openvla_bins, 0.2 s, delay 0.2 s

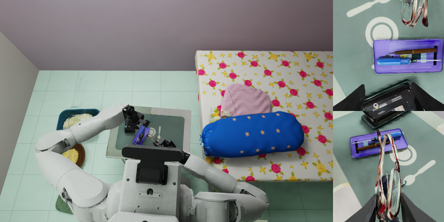R -39 224 1296, -61 -23 76, 65 -70 30, 30. L -183 94 1325, 23 48 85, -46 82 -35, 56. Camera 1362, 1 -40 -92

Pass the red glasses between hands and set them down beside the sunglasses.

120 146 133 134 126 139 67 119 117 123 133 124 138 160
